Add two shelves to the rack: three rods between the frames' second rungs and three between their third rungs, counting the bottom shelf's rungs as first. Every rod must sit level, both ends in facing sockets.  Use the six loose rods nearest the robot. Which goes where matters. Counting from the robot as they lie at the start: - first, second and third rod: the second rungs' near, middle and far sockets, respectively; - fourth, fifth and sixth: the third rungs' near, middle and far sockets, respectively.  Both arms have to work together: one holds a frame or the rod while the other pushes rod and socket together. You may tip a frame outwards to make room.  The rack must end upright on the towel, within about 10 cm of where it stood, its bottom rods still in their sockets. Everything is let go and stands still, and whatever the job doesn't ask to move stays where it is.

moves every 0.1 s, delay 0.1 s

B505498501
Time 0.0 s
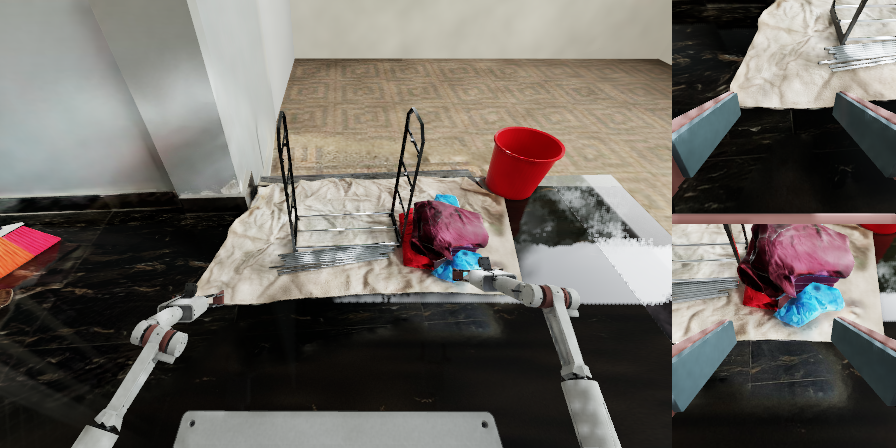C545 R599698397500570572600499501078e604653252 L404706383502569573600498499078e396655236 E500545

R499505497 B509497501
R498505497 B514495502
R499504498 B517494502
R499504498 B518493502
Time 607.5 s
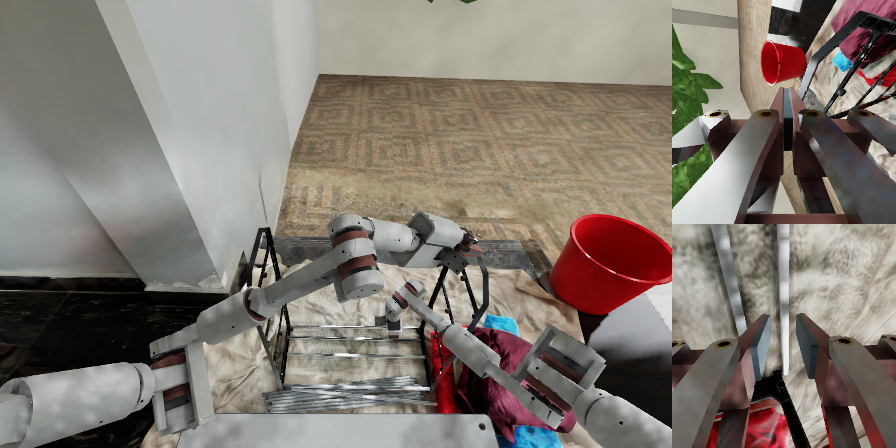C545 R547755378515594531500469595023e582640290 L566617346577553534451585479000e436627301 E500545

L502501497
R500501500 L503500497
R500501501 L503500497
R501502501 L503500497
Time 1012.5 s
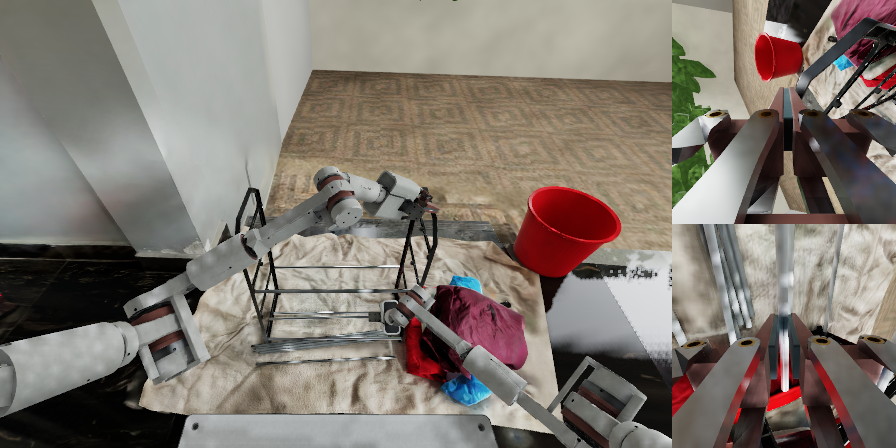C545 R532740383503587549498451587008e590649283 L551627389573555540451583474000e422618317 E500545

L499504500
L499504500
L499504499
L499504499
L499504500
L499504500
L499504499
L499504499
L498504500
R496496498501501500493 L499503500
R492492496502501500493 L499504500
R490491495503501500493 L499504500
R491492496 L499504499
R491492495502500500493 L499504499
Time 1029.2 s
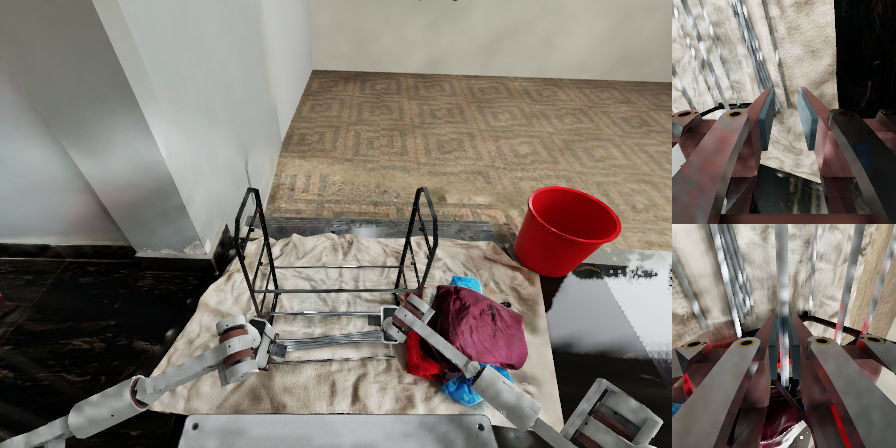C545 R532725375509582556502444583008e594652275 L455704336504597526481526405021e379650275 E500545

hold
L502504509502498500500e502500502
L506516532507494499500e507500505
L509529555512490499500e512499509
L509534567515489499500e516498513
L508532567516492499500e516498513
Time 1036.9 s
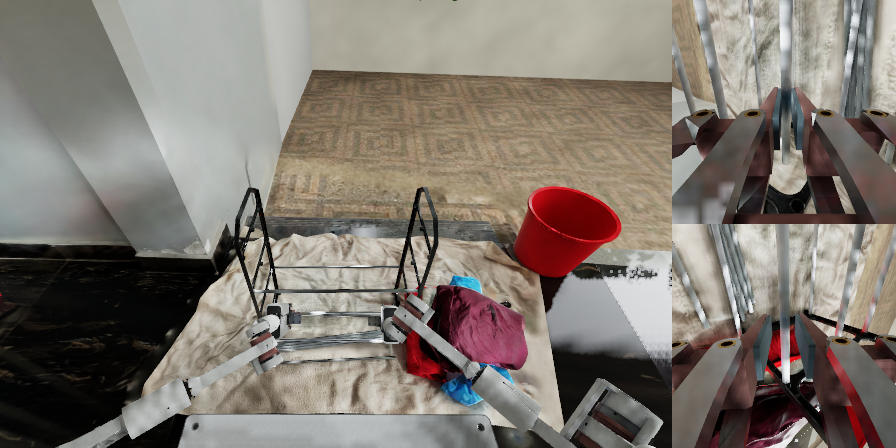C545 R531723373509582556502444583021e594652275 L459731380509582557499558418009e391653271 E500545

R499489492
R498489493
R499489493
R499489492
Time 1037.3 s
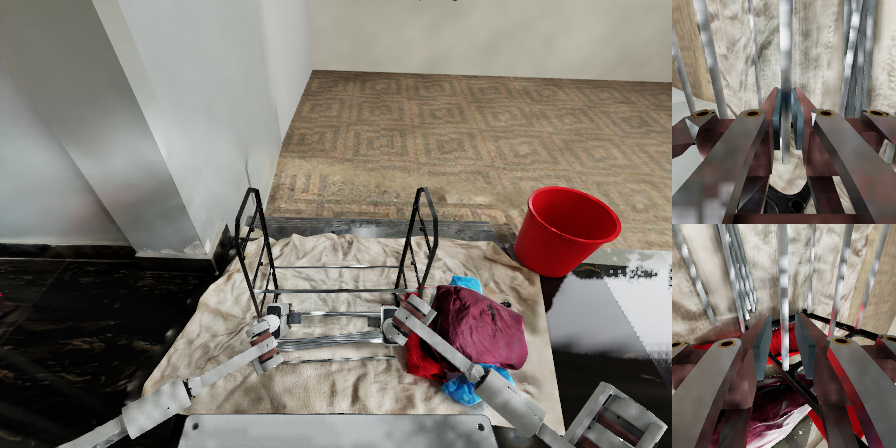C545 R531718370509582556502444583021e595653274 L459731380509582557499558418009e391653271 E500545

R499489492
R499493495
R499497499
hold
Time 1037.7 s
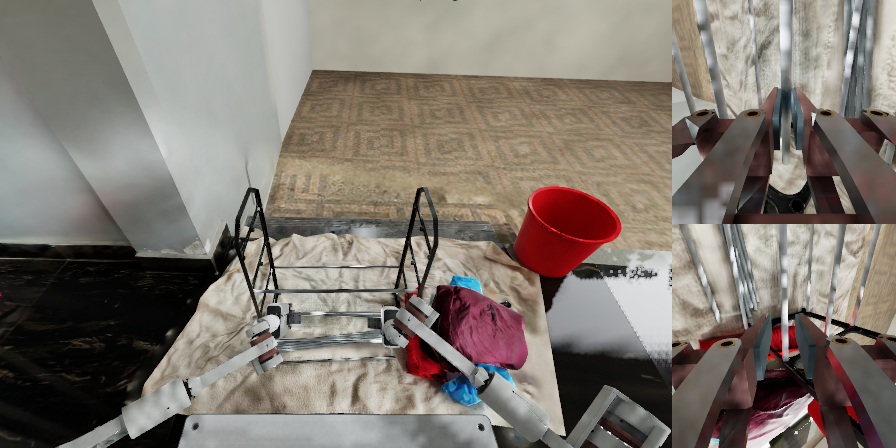C545 R530715368509582556502444583021e596653273 L459731380509582557499558418009e391653271 E500545

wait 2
R496495496500498501500e504499501
R487481484498492503500e514498503
R479468468496485504500e524495505
R477463456496482504500e529493507
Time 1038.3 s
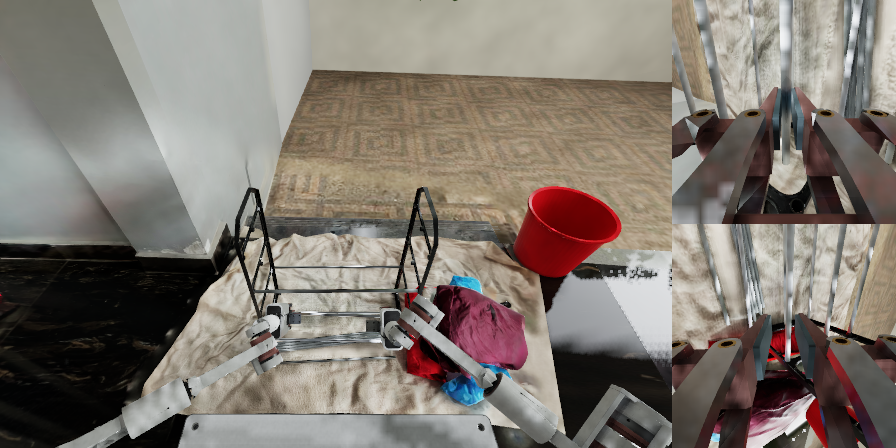C545 R525708360499585553494447585021e600652274 L459731380509582557499558418009e391653271 E500545

R482467453496482503500e527493506
R490479466498487501500e519495504
R498492487500495500500e508498502
R500499498
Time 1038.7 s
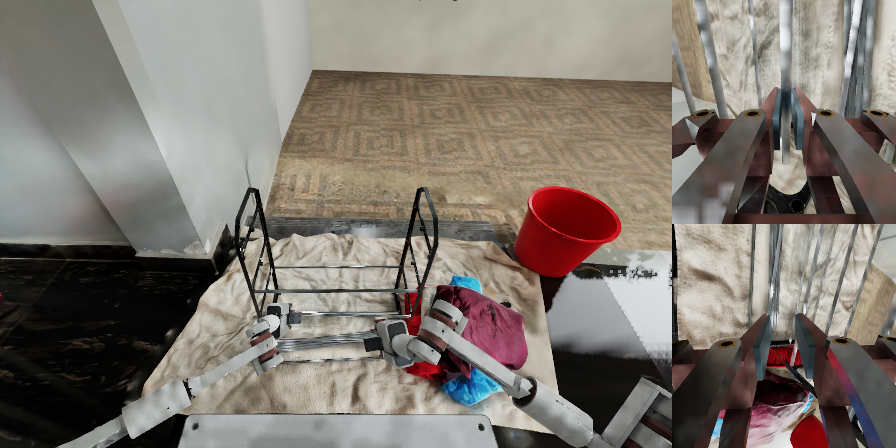C545 R519699345488586549480449584021e608650275 L459731380509582557499558418009e391653271 E500545

hold
hold
hold
hold
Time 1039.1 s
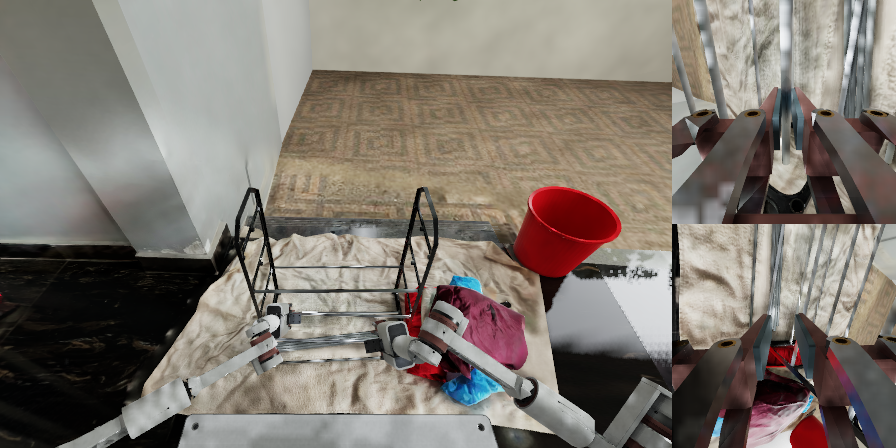C545 R519699345488586549480449584021e609650275 L459731380509582557499558418009e391653271 E500545

hold
hold
R494496505500498500500e497498505
R477486519501493502500e489494518
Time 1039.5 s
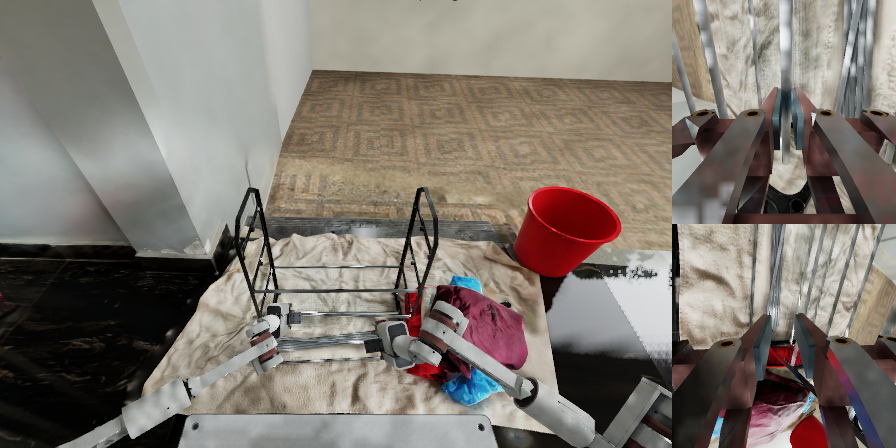C545 R519698346487586549478450584021e607649279 L459731380509582557499558418009e391653271 E500545

R455471538503487505500e480487534
R436453551505482507500e471479548
R422435557507478508500e464470557
R414418558510476509500e460461559
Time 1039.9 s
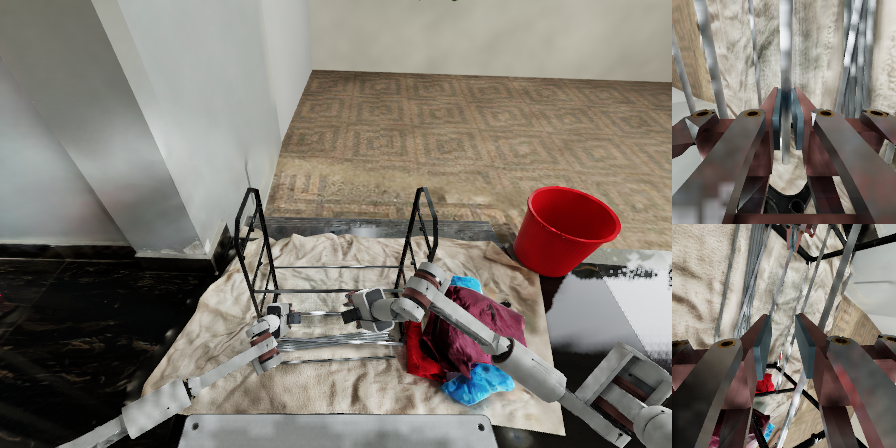C545 R493680365466581548462442572021e597640294 L459731380509582557499558418009e391653271 E500545

R411404552512476510500e458454557
R414397542513477510500e459449552
R422398531514479509500e462449543
R435408520513482508500e467454533
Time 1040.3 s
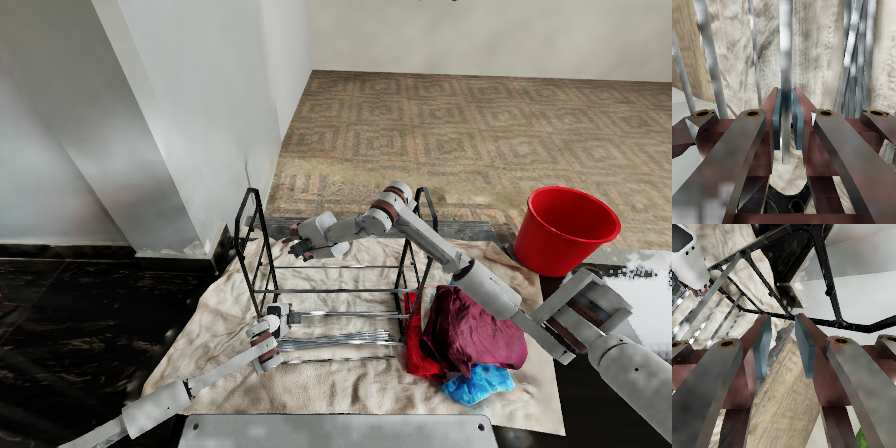C545 R457639383439566545451425543021e582623314 L459731380509582557499558418009e391653271 E500545

R451428511509487507500e475463522
R472456506505493504500e485477513
R490483502502498501500e494491505
R498497500
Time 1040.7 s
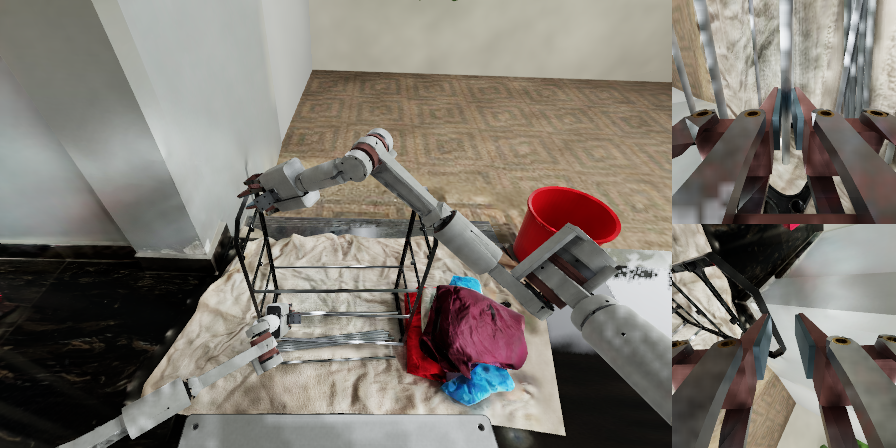C545 R444618386430557543451418530021e574611322 L459731380509582557499558418009e391653271 E500545

hold
hold
hold
R500500500500500500479
R500500500500500500479
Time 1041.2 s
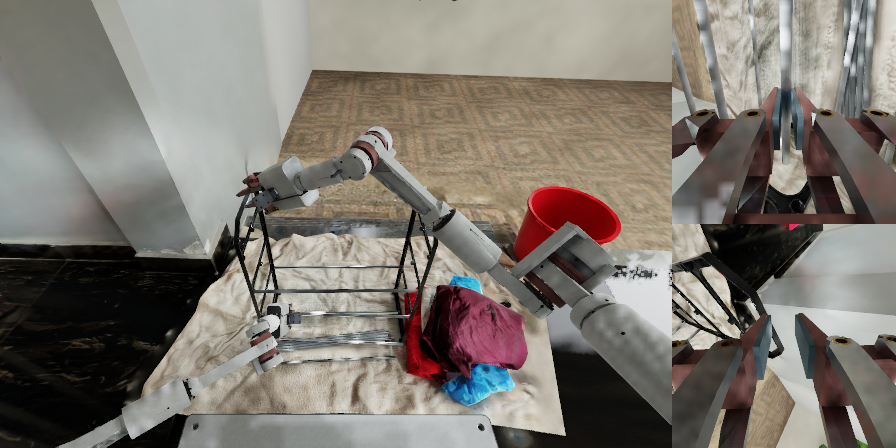C545 R444618386430557543451418530012e573611322 L459731380509582557499558418009e391653271 E500545

R500500500500500500489
hold
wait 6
R497504503
R494508506
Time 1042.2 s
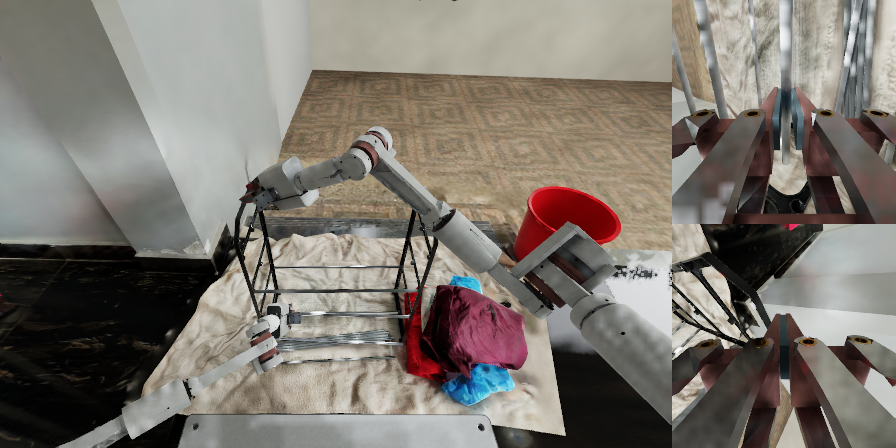C545 R443618387430557543451418530000e572611322 L459731380509582557499558418009e391653271 E500545

R493509507e484513488
R494509506e482515486
R493508503
R495507503
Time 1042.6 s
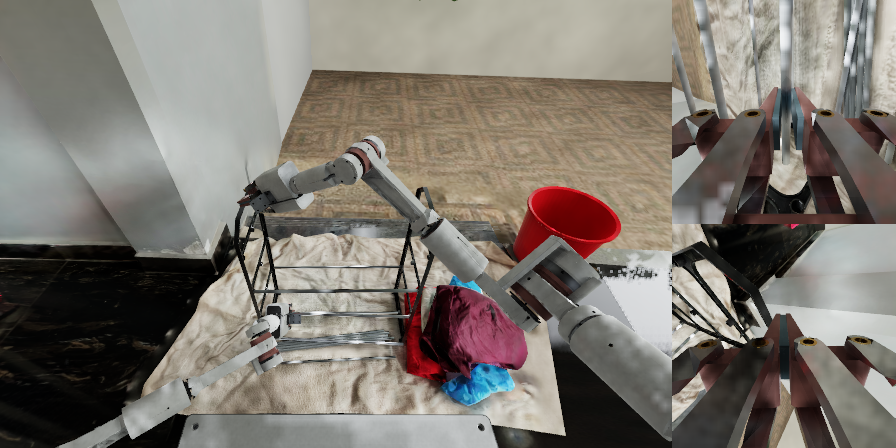C545 R441623389430557542451418530000e567615318 L459731380509582557499558418009e391653271 E500545

R497506503e490508492
R497506503e489510490
R496507501
R497506502
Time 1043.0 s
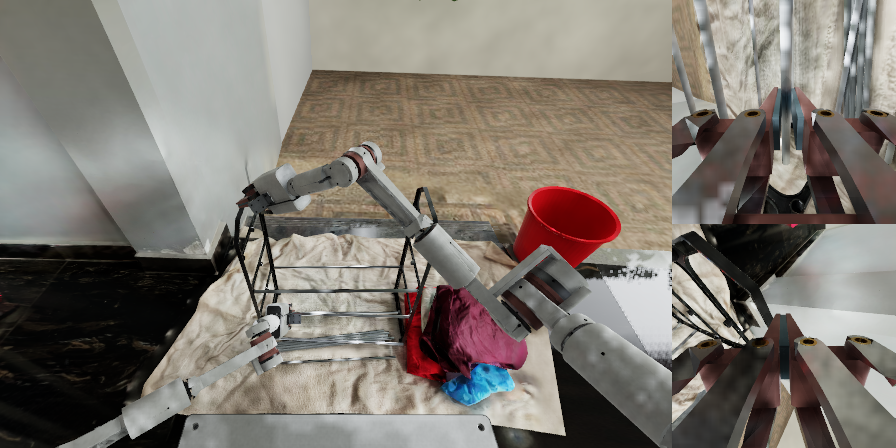C545 R439625390430557543451418530000e564617316 L459731380509582557499558418009e391653271 E500545

R498505502
R499504502e493506493
R499503501e492507492
R499503499
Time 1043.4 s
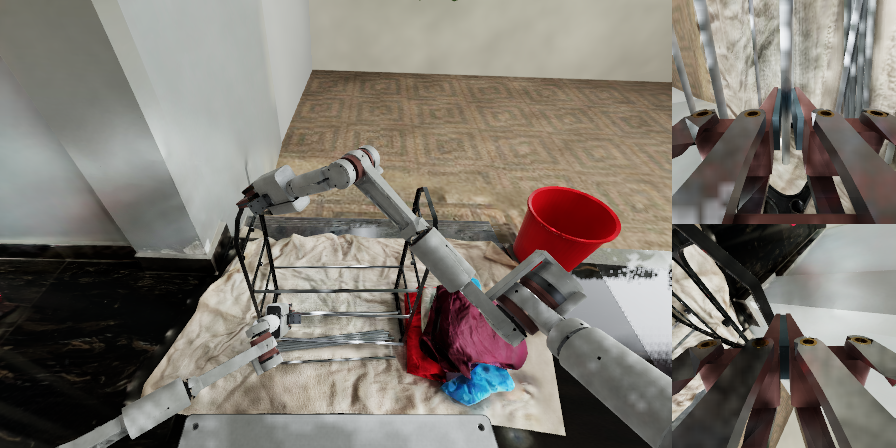C545 R439626391430557543451418529000e562618315 L459731380509582557499558418009e391653271 E500545

R500504499
R501505500
R501504500
R501504499
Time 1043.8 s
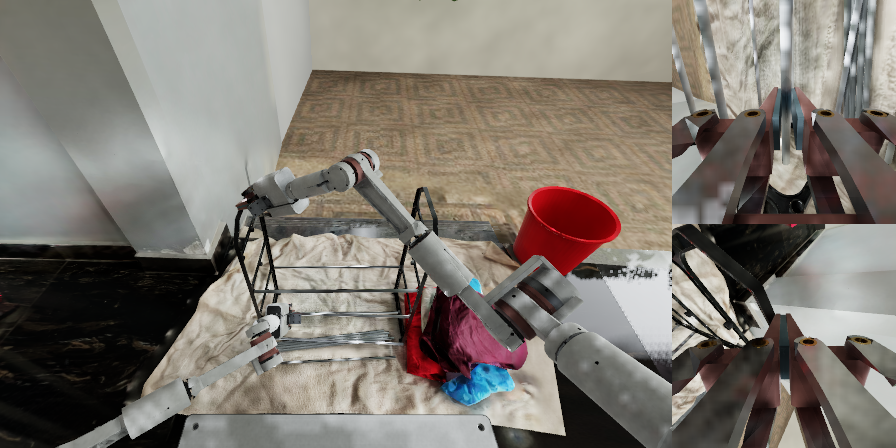C545 R438627391429556543452417530000e561619313 L459731380509582557499558418009e391653271 E500545

R501503499e497506494
R502504499e497506494
R502505499
R502505499
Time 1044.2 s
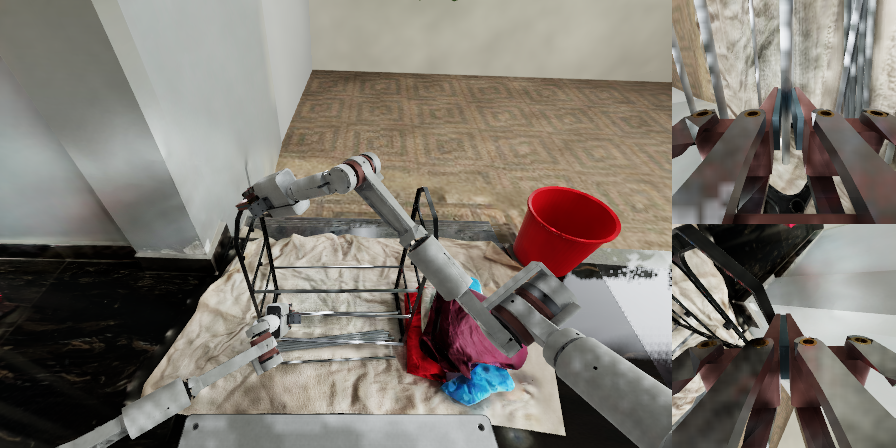C545 R439627391429556543453417529000e561621312 L459731380509582557499558418009e391653271 E500545

R502506499
R502506499
R502505499
R501505499
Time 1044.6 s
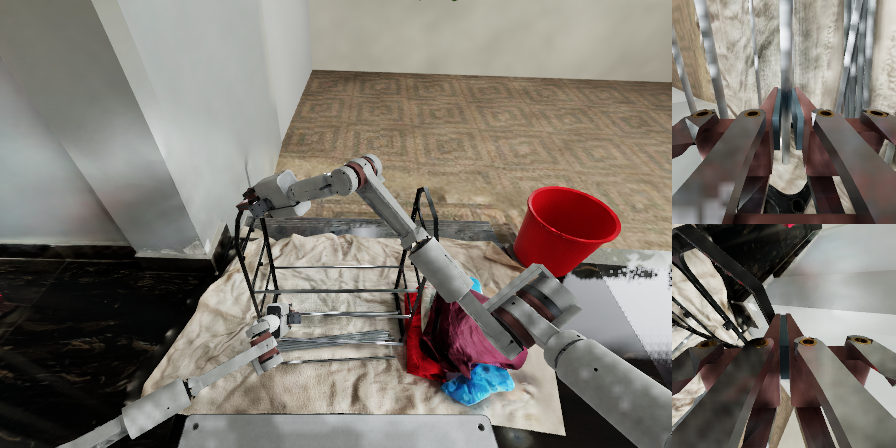C545 R439627391429555543453416529000e561621311 L459731380509582557499558418009e391653270 E500545

R501504499
R501504499
R501504500
R501504500
R502504500
R501504499
R501504499
R501505499
R501504499
R501504500
R501504500
R502504500
R501504499 L500497498
R501504499 L500495495500499501500
R501504500 L499494493500498502500
R501504500 L499495493500497502500
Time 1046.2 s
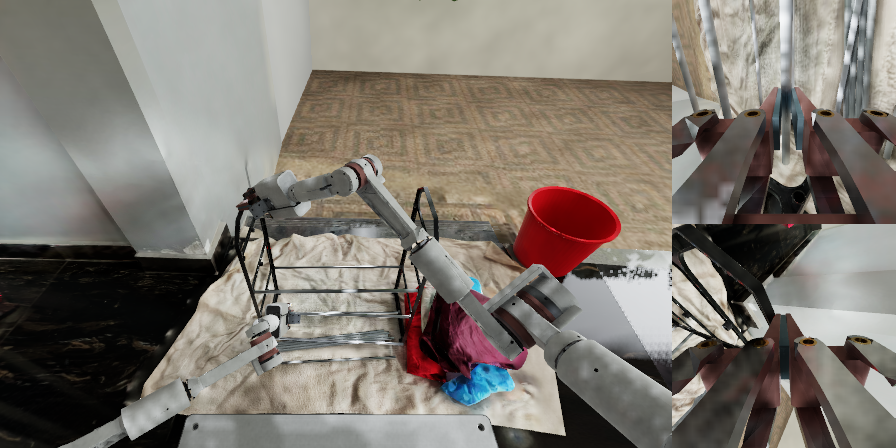C545 R439627391429555543453416529000e562621311 L458729379506582557499558418009e392654270 E500545

R501504499 L501495493
R501504499 L501494493500498501500
R501504500 L500494493500498502500
R502504500 L501494494500498502500
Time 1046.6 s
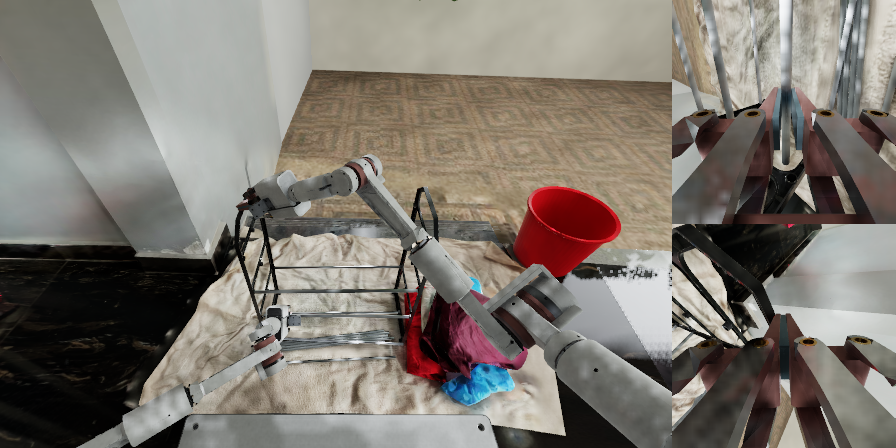C545 R439627391429555543453416529000e562621311 L457727376502582558500558418009e393655268 E500545

R502504499 L501497496
R501504499 Le504502495
R501504500 Le503501496
R501504500
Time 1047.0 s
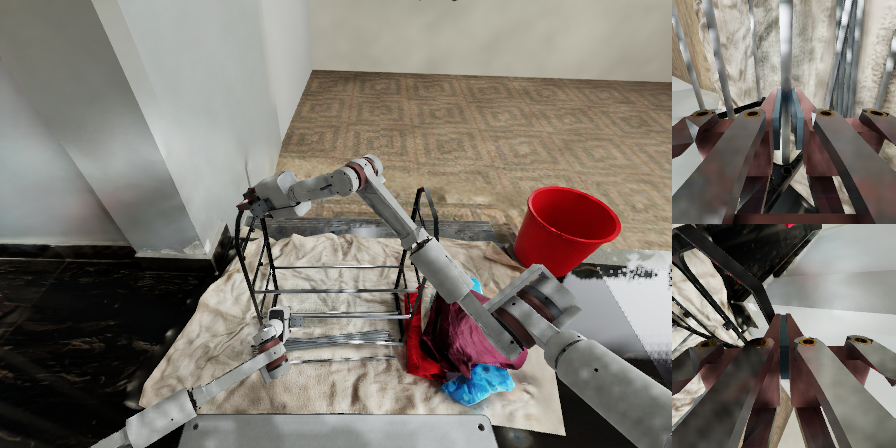C545 R439627391429555543453416529000e562621311 L458726375501582557501557418009e395655267 E500545

R501504499
R501504499
R501504500
R501504500
R501505499
R501504499
R501504500
R502504500
R502504499
R501504499 L500499499
R501504499 L500498499
R501504500 L500498498
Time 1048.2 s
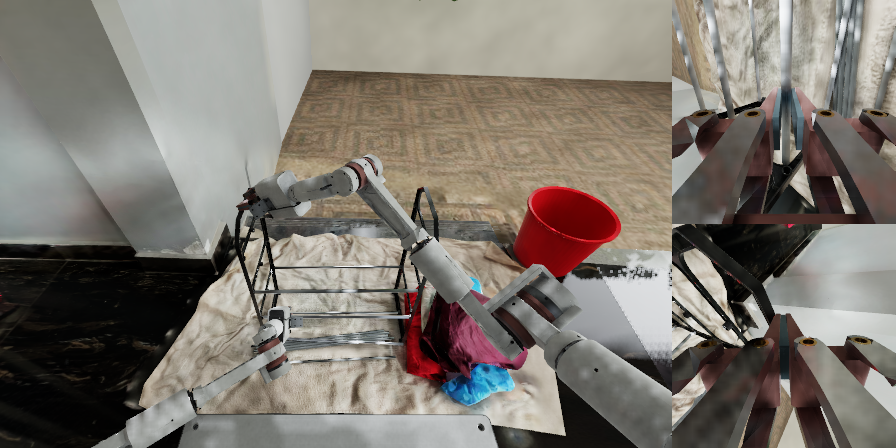C545 R439627391429555543453416529000e562621311 L458725374501582558501558418009e395655266 E500545

R501504500 L500497498500499501500
R501504500 L500497498
R501504499 L500497498
R501504499
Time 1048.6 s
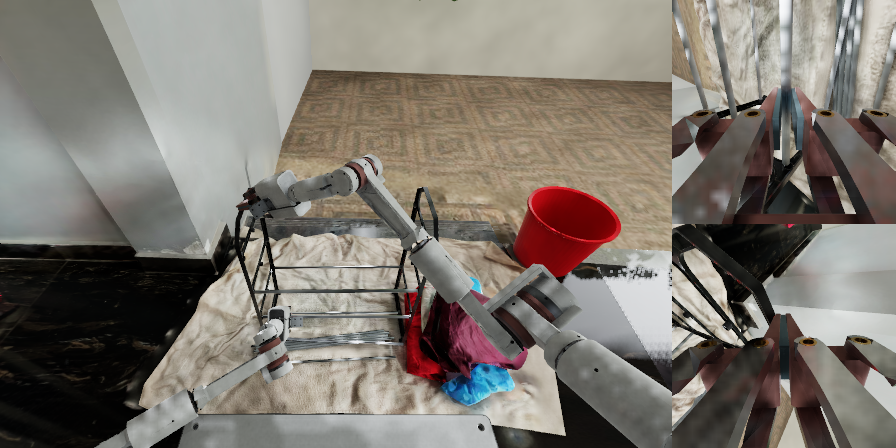C545 R439627391429555543453416529000e562621311 L458724374500582558500558418009e396655266 E500545

R501504500 Le505501497
R501504500 Le505501497
R501504499
R501505499
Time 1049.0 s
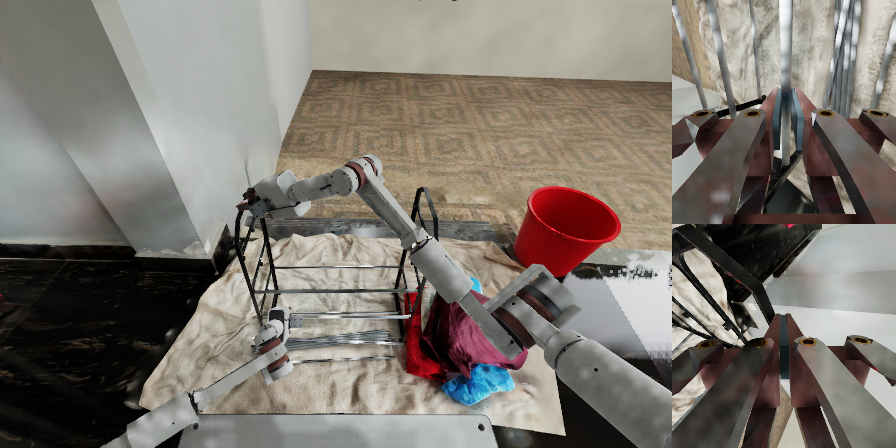C545 R439627391429555543453416529000e562621311 L458724373499582557501557418009e396656265 E500545

R502504500
R502504500
R501504499
R501504499
R501504500
R501504500
R501504499
R501504499
R503504500 L500501500
R505504500 L500501499
R505504499
R504504499
R504504500
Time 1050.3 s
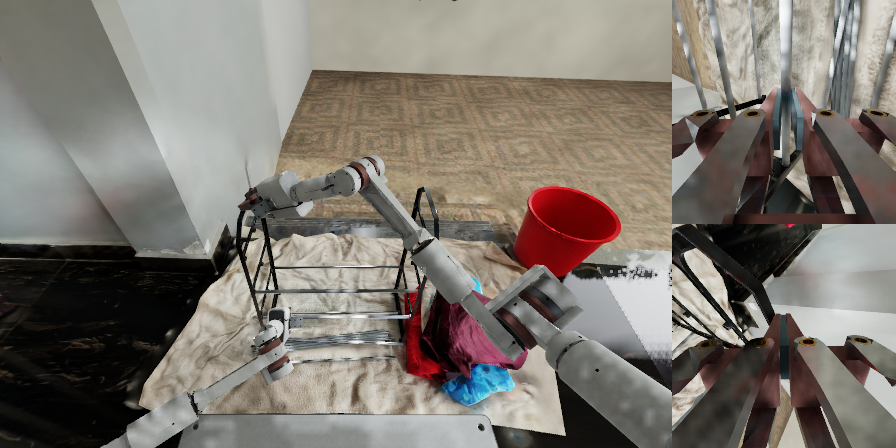C545 R440627391429555543453416529000e563622311 L458724373499582557501557418009e396656265 E500545

R504504500
R505505499
R504504499
R502504500
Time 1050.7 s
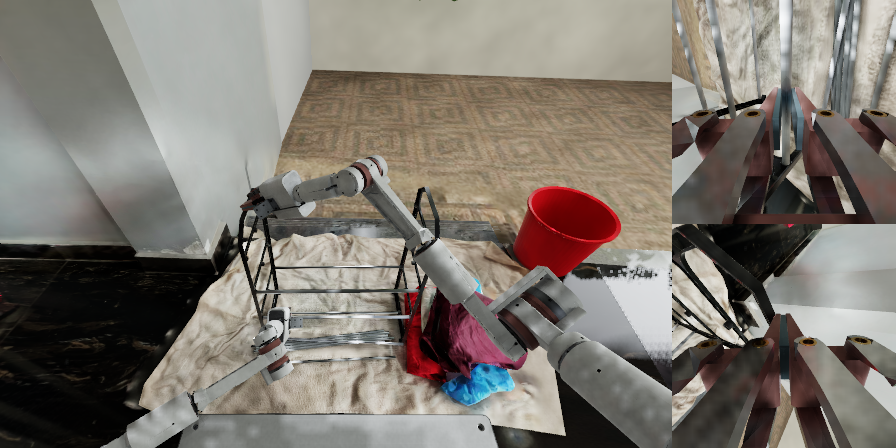C545 R441627391429555543453416529000e563622311 L458724373499582557501557418009e396656264 E500545

R501504500
R501504499
R501504499
R501504500
R501504500
R501504499
R502504499
R501504500
R501504500
R501504499
R501504499
R501504500
R501504500
R501504499 L499500500
R502504499 L498500500
R502504500 L498500500
R501504500
R501504499
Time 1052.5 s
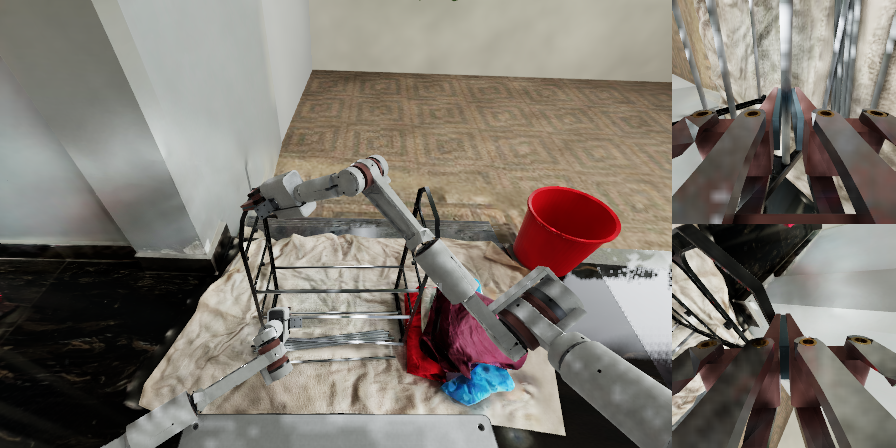C545 R441627391429555543453416529000e564622311 L458724373499582558501558418009e396656264 E500545

R501504499
R501504500
R501504500
R501504499
R501504499
R501504500
R501504500
R501504500
R501504499
R502504499
R501504500
R501504500
R501504499
R501504499
R501504500 L499500500
R501504500
R501504499 L498500500
R502504499
R501504500
R501504500
R501504499
R501504499
R501504499
R501504500
R501504500
R502504500
R501504499
R501504499
R501504500
R501504500
R502504499 L501500500
R504505499 L502500500
R504504500 L503500500
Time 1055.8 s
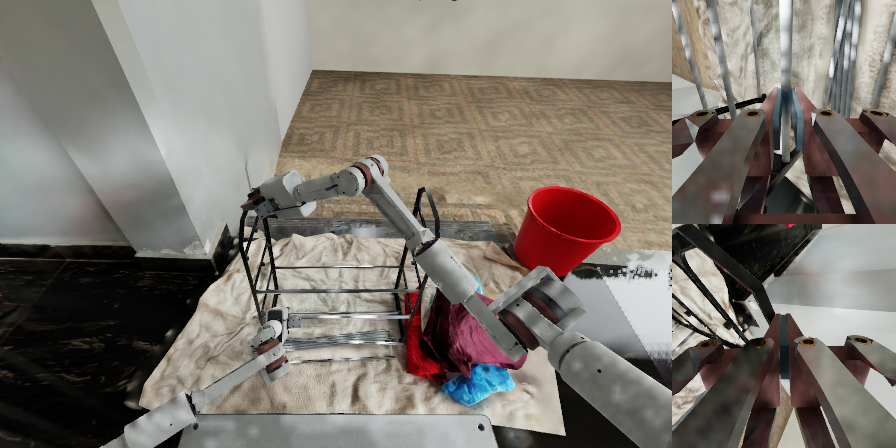C545 R442627391429555543453416529000e564622311 L457724373499582558501558418009e396656264 E500545

R504504500 L502500500
R503504499
R502504499
R501504500
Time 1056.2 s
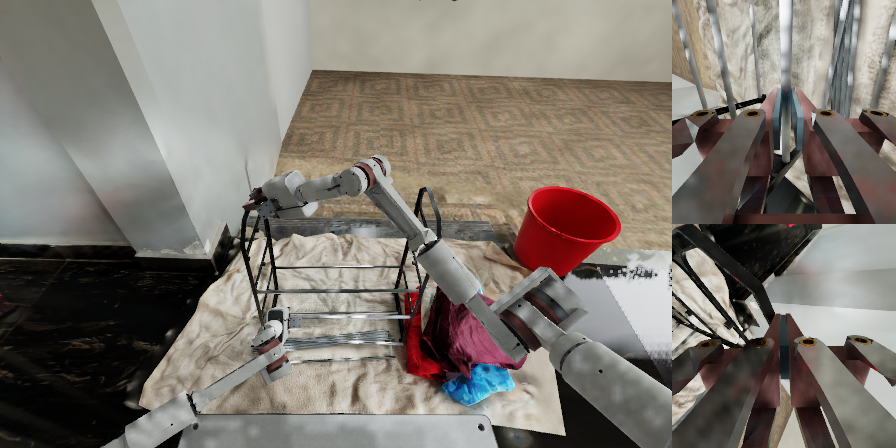C545 R442627391429555543453416529000e564623311 L457724373500582557501557418009e396656264 E500545

R501504500
R501504500
R501504500
R501504499
R501504499
R501504499
R501504500
R501504500
R501504499
R501504499
R501504500 L501500500
R501504500
R501504499
R502504499 L501500500
R501504499
R501504500
R501504500
R501504500
R501504499
R501504499
R501504500
R501504500
R501504499
R501504499
R502504500
R502504500
R501504499
R501504499 L500501499500500500514
R501504500 L500500500500500500512
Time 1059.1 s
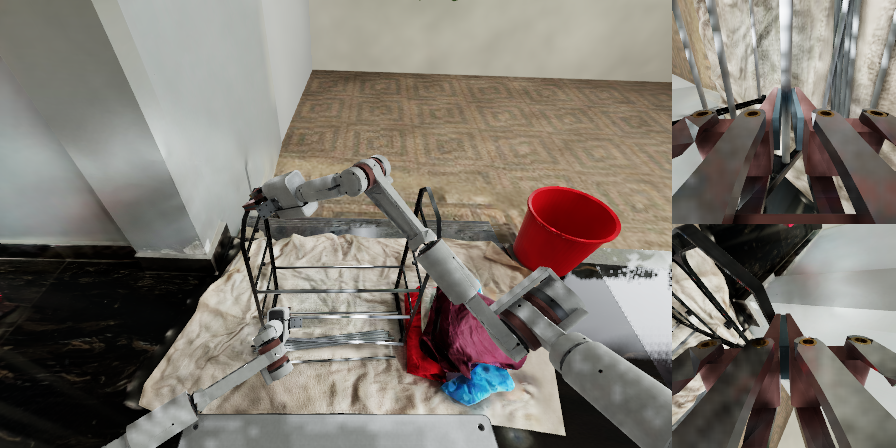C545 R442627391429555543453416529000e564623311 L458724373499582558501558418012e396656264 E500545

R501504499 L500500500500500500509
R501505499
R501504500
R501504500
R501504499
R501504499
R501504500 L500497498
R501504500 L500494495
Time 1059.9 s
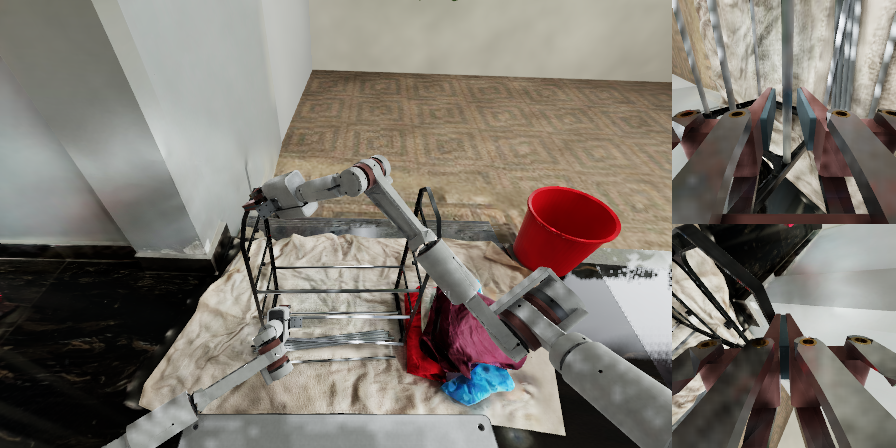C545 R442627391429555543453416529000e564623311 L458724373499582558501558418020e396656264 E500545

R501504499 L500491493
R502504499 L501490491
R501504499 L501492491
R501504500 L500492490
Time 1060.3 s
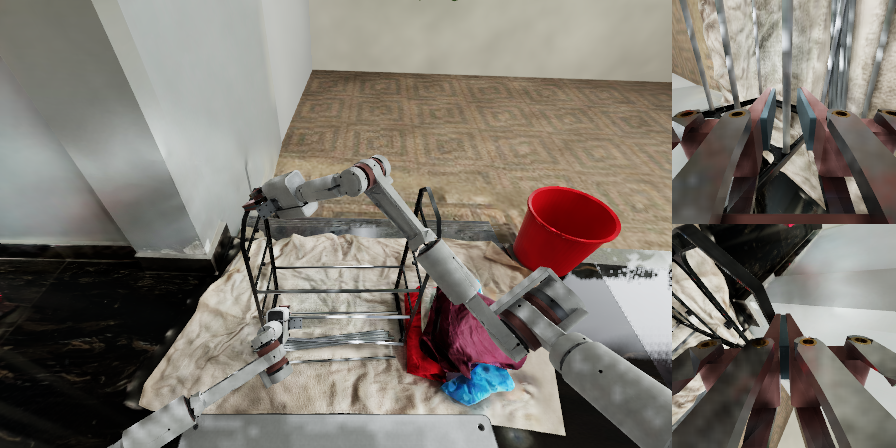C545 R442627391429555543453416529000e564623311 L458720370500582558502558418020e396656262 E500545

R501504500 L500492489
R501504499 L501492488e504503488
R501504499 L500491489e505503487
R501504500 L500495493
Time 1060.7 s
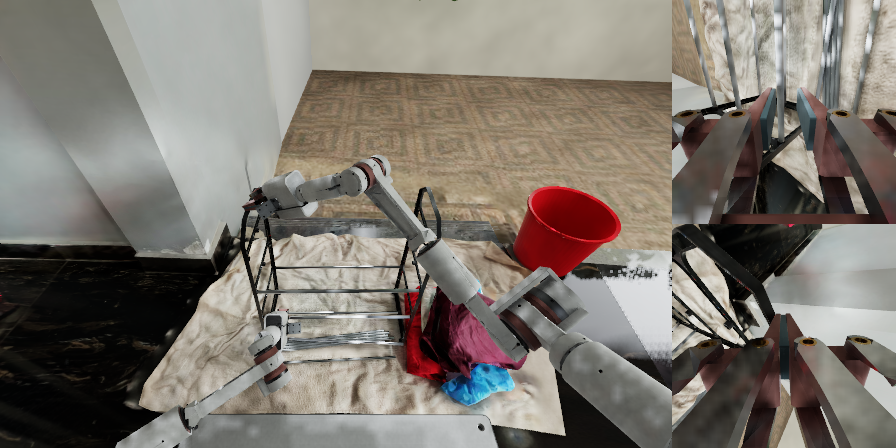C545 R442627391429555543453416529000e564623311 L458716365500582558501558418020e395657258 E500545

R501504500 L500499497
R501504499
R501504499
R501504500
R501504500
R501504499
R501504499
R502504500
R501504500
R501504499
R501504499
R501504499
R502504500
R501504500 L496501497499498496481
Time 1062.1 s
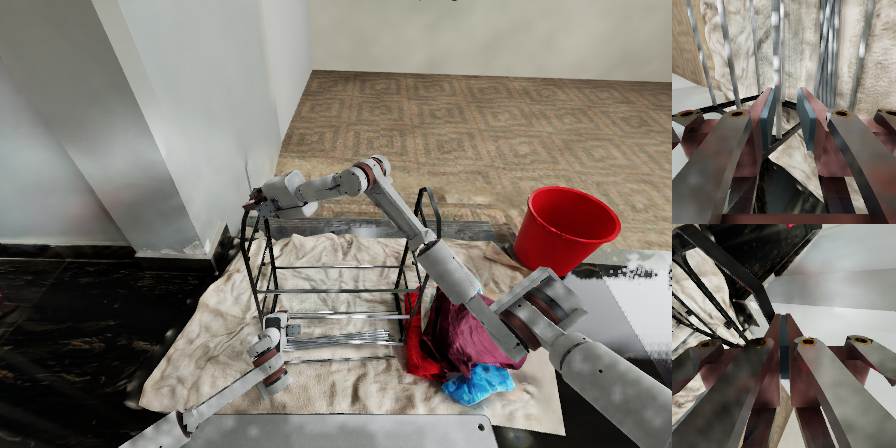C545 R442627391429555543453416529000e564623311 L458716364500582558501558418020e395658256 E500545

R501504500 L491502493498496492481
R501504499 L488503491498496491490
R501504499 L491502494498497493500
R501504500 L490503494498497493500
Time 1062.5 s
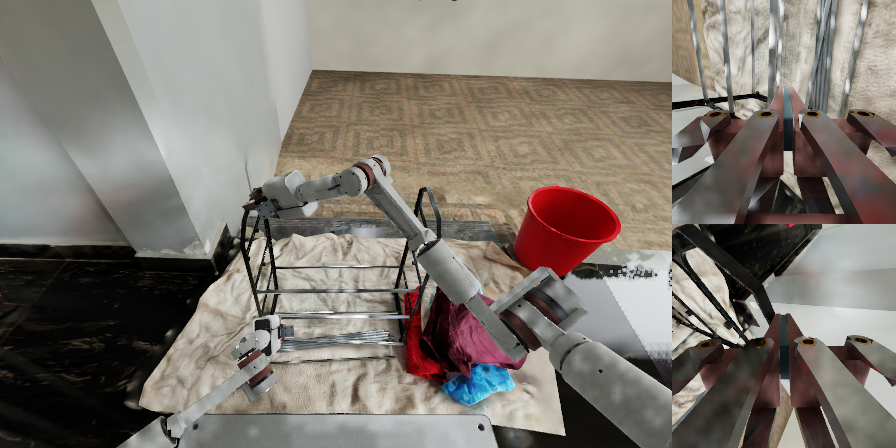C545 R442627391429555543453416529000e564623311 L454717361506583555511555417000e390658251 E500545

R501504500 L489503493498496492500
R501504499 L487503491498496491500
R501504499 L491502493499497493500
R501504500 L490503494499497493500
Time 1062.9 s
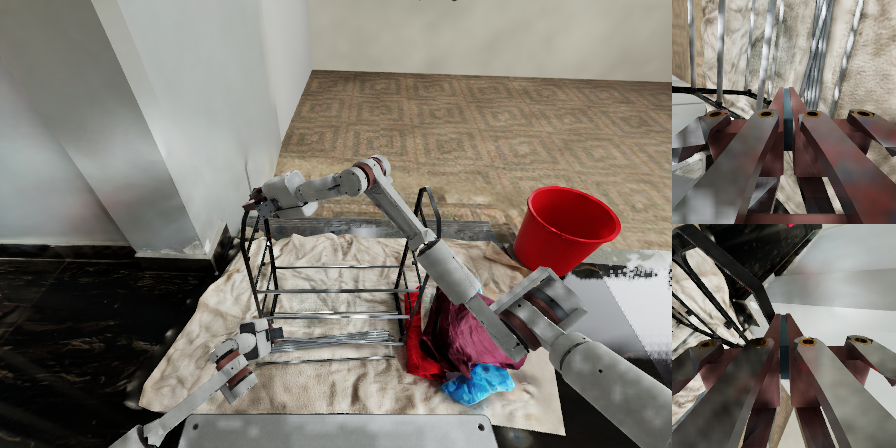C545 R442627391429555543453416529000e564623311 L450718359513583554521551417000e385658246 E500545

R502504500 L489503494498496491500
R501504499 L485503495498496491500
R501504499 L490502496499497494500
R501504500 L489503499498497494500
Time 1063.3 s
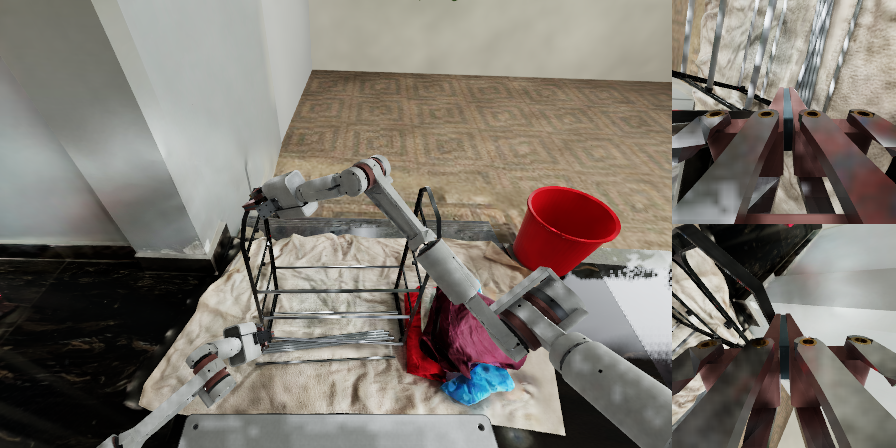C545 R442627391429555543453416529000e564623311 L446719357520582553532546417000e379657242 E500545

R501504500 L489503501498497491500
R501504499 L484503502498496491500
R502504499 L488503500498497493500
R501504499 L488503502499497494500
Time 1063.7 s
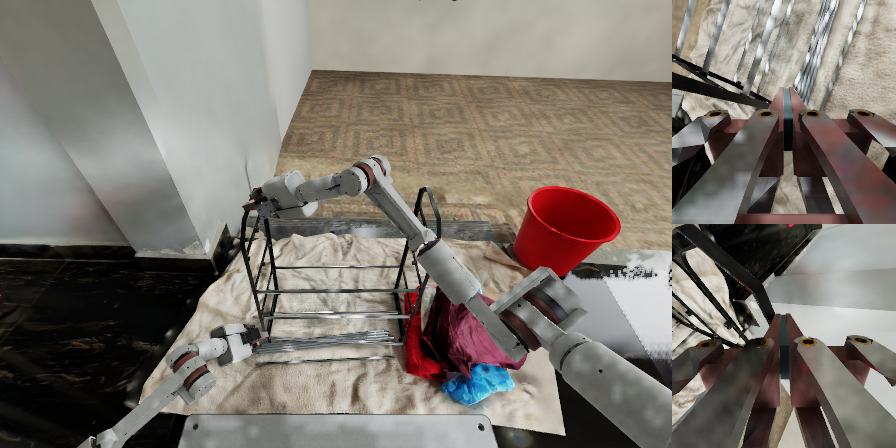C545 R442627391429555543453416529000e564623311 L442720357529581552541539417000e372655240 E500545

R501504500 L487503503499496492500
R501504500 L485503503498496491500
R501504499 L487503502498497493500e481493502
R501504499 L487503503499497494500
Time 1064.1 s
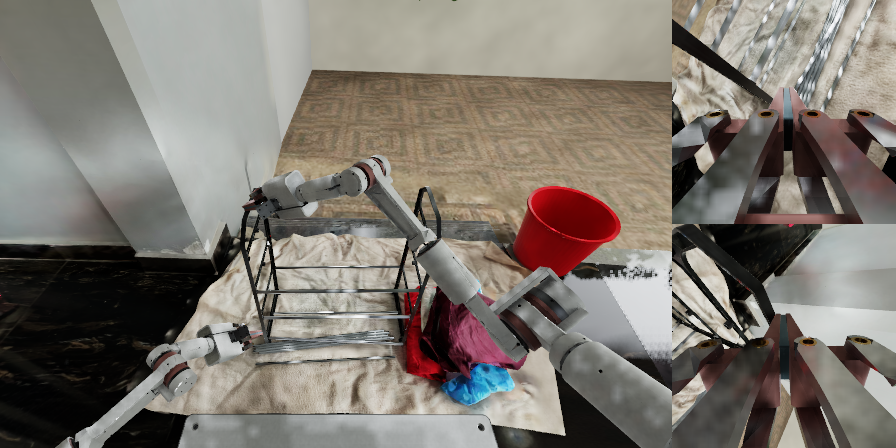C545 R442627391429555543453416529000e564623311 L437720358536578552549531419000e366652239 E500545

R501504500 L487504503498497492500
R501504500 L485503504498496491500
R501504499 L487503503499497493500
R501504499 L489504505498497493500
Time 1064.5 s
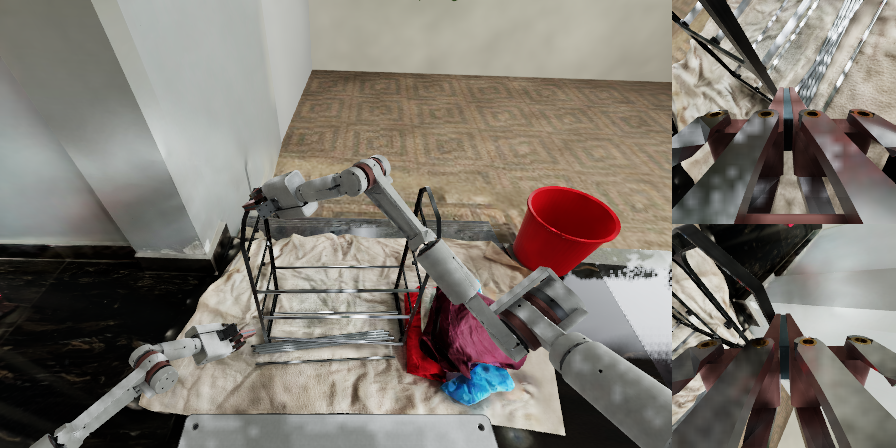C545 R442627391429555543453416529000e564623311 L433721360543574552557523421000e359649240 E500545

R501504500 L490504509498496492500
R501504500 L490503511498496491500
R501504499 L494503506499498495500
R501504499 L496503507500498497500
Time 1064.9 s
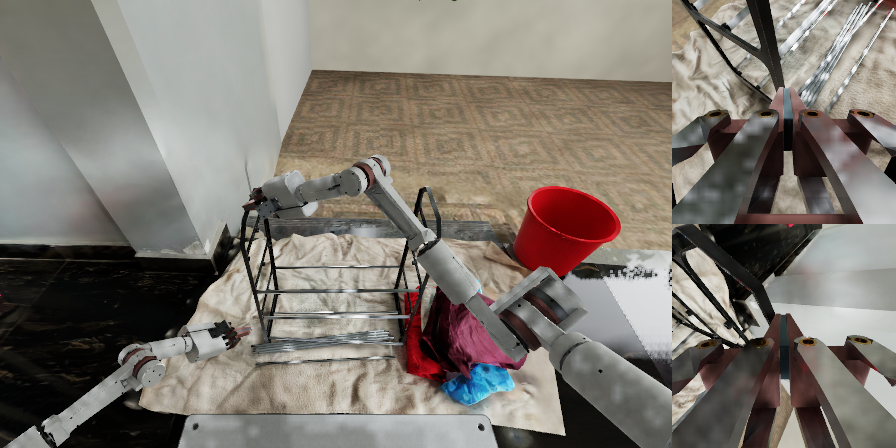C545 R442627391429555543453416529000e564623311 L429723363548570552563514423000e354647243 E500545

R501504500 L500503509499498495500
R502504500 L500503510499498495500
R501504499 L499502510499498496500
R501504499 L500503508499499496500
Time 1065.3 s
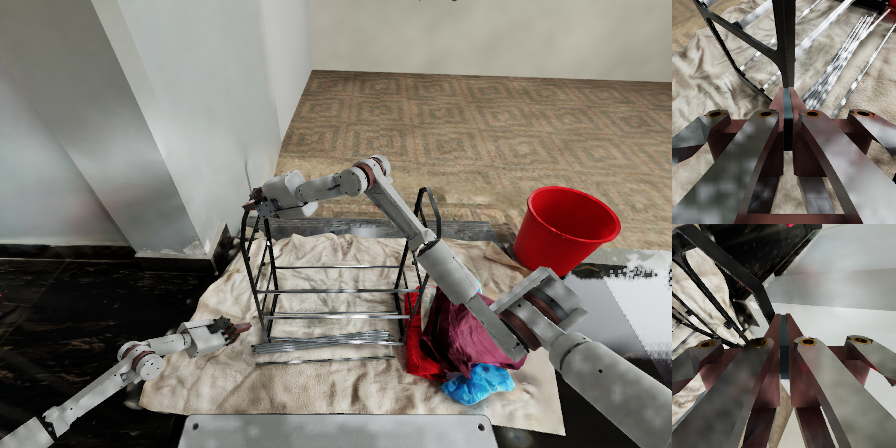C545 R442627391429555543453416529000e564623311 L429724366552567553566508425000e352646246 E500545

R501504500 L500502508499499497500
R501504500 L499501505
R501504499 L500500505500499498500
R501504499 L501502505
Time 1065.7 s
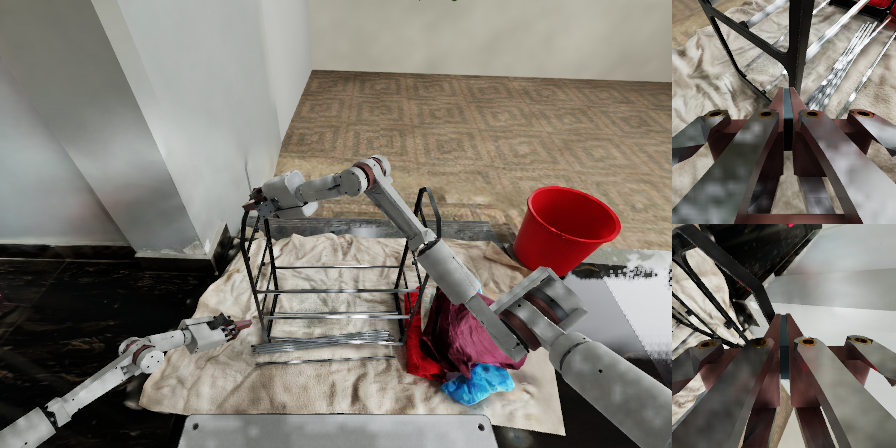C545 R442627391429555543453416529000e564623311 L429725369553566553567505426000e351645249 E500545

R501505499 L501502505500499498500
R501504500 L502501505500499497500
R501504500 L501502504
R502504499 L500501504499499499500
